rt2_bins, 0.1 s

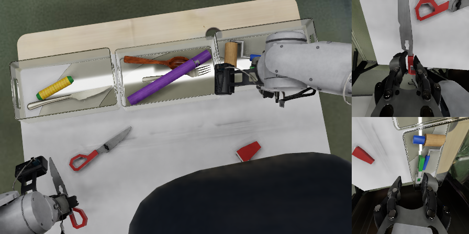R 404 -210 134, 13 -5 -99, 98 -14 14, 52. L 181 295 87, 5 -12 -99, 23 -97 13, 14. Camera 187 34 1117, 16 -2 -99, -15 -99 0

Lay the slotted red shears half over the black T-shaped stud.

0 124 133 130 135 124 129 145 133 120 131 125 127 135 255
